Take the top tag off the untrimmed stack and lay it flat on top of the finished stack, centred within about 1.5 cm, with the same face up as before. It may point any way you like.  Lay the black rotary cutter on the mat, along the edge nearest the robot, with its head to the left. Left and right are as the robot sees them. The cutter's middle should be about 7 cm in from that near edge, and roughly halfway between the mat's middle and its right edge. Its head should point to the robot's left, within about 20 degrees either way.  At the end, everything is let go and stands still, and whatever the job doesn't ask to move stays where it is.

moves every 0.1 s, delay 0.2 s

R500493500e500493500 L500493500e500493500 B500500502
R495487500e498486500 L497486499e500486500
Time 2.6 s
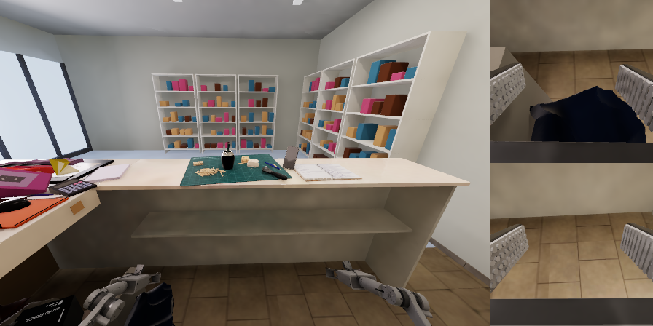C520 R610691393500567575600501499082e612636257 L389695389498570572600503500082e387636256 E500521

R495483500e498483500 L497483499e500482500
R497483500e499482500 L498482500e499482500
R496483499e499482500 L498482500e499482500
R496483499e498483500 L498483500e500482500
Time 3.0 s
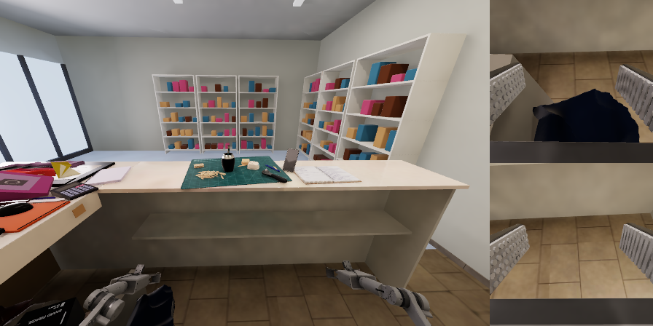C520 R610691393500567574600501499082e612638257 L389695389498570572600503500082e387637256 E500521

R497484500e498483500 L498483500e500482500
R497483500e499482500 L498482500e500482500
R496482500e499482500 L498482500e500482500
R497483500e499483500 L498483500e500482500
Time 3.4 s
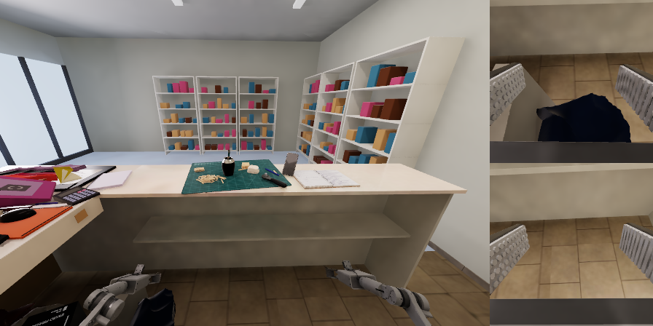C520 R610691393500567575600501499082e612638257 L389695389498570572600503500082e387637256 E500521

R497483500e499483500 L498482500e499482500
R497483499e499483500 L498482499e499482499
R496483500e498483500 L498483499e500482499
R496483500e498482500 L498483500e500482500
